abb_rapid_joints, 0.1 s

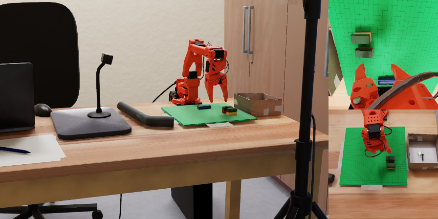R joints -7 15 -10 90 90, 205 31 49, -10 -1 -100, 7 -100 1, 44. Camera 1508 -502 352, -94 25 -24, 26 97 0
MoveAbsJ [-7.1,15.5,-9.9,90.0,89.7], vmax, fine, tool0;
g_MoveTo 44.5;

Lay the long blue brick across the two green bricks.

MoveAbsJ [-0.6,2.7,11.4,90.4,95.9], vmax, fine, tool0;
g_MoveTo 53.8;
